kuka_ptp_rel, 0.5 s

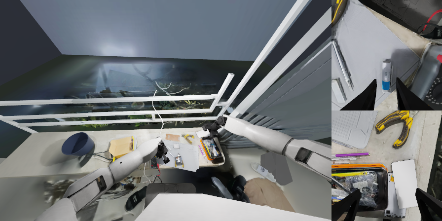R joints -49 -55 83 77 -5 -5 56, 536 -319 129, -5 29 -96, 99 15 0, 84. L joints 18 33 -60 -88 -48 -14 74, 368 85 36, -18 -10 -98, -51 86 0, 30. Torso joints -310. Base. Camera 161 61 918, 63 0 -77, 0 -100 1

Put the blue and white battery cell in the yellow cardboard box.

R: GRIP(84.9)
L: PTP_REL {A1 0.05, A2 -1.13, A3 -0.58, A4 3.46, A5 -1.15, A6 -1.15, A7 -2.48}
